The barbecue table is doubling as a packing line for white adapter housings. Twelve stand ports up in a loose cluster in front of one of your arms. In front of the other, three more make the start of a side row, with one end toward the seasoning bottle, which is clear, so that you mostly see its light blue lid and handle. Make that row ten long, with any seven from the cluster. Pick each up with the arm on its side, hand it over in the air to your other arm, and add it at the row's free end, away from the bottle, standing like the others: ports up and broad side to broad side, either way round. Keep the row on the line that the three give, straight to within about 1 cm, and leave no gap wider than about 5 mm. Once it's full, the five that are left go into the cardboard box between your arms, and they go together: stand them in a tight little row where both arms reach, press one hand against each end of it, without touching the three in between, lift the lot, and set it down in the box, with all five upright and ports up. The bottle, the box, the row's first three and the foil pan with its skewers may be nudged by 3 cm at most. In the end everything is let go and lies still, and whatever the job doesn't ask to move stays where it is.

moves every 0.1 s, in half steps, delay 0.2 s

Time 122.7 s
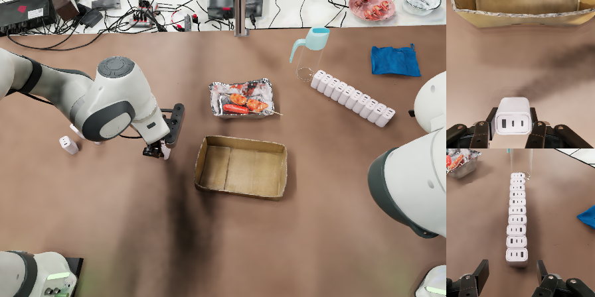C562 R630661367453577543568501573064e565571279 L442681345500600500483500401044e387531284

hold
hold
hold
R483494496499498498500 L506508498
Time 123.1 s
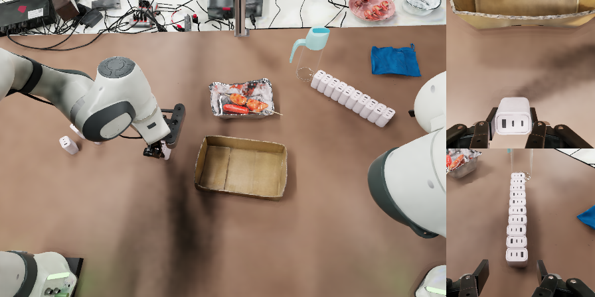C562 R630661367453577543568501573064e565571279 L442680345500600500483500401044e387531284

R467486492496496495500 L516516497
R430480486493492492500 L525524495
R401472480491490489500 L531528497
R367478471488490486460 L528526499
R347486463487488482460 L524520503
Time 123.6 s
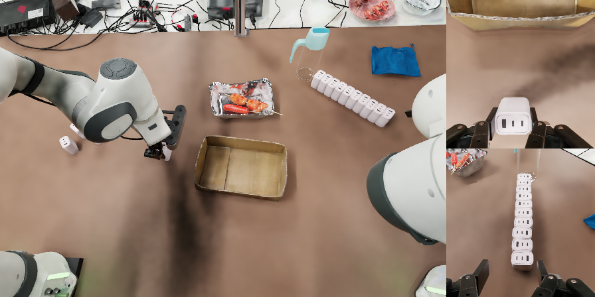C562 R625660367452578540564501577064e564571274 L443682344500600499483499402044e388532285

R337494455487488479460e451532323 L518516506
R336498451489488478460e464538326 L514512507
R339496451490490479460 L512510508
R343494455492490481468 L511508506506498500490
